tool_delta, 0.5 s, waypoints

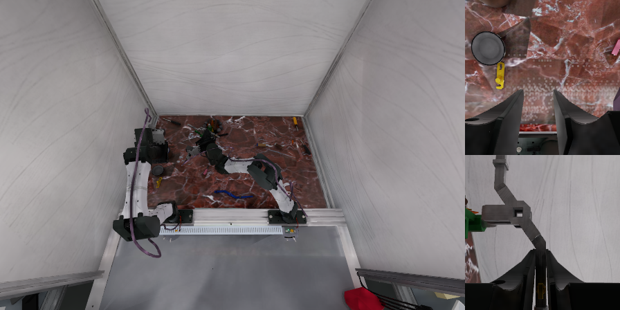R -137 748 595, -48 -4 88, 0 -100 -4, 10. L -330 736 415, -1 82 57, 100 0 1, 28. Camera 964, 1 86 51, 100 -1 0

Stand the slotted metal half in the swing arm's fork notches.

R487479502502501499490 L500500500500500500499
